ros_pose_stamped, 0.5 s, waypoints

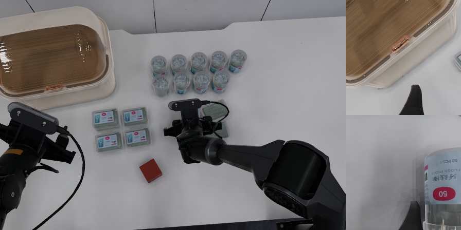R 351 -58 38, 54 -13 -83, -1 -99 15, 64. L 300 293 259, 73 -3 -68, -39 -84 -37, 65. Camera 85 28 845, 34 -3 -94, -9 -100 0
right_pose: {position: {x: 0.3514, y: -0.0584, z: 0.0381}, orientation: {x: 0.957, y: 0.016, z: 0.281, w: 0.072}}
right_gripper: {position: 0.0644}
left_pose: {position: {x: 0.2998, y: 0.2929, z: 0.2592}, orientation: {x: -0.879, y: 0.262, z: -0.387, w: 0.097}}
left_gripper: {position: 0.0650}

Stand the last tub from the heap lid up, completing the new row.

right_pose: {position: {x: 0.3605, y: -0.0559, z: 0.0280}, orientation: {x: 0.956, y: 0.012, z: 0.287, w: 0.067}}
left_pose: {position: {x: 0.3000, y: 0.2929, z: 0.2591}, orientation: {x: -0.878, y: 0.262, z: -0.387, w: 0.097}}
left_gripper: {position: 0.0661}
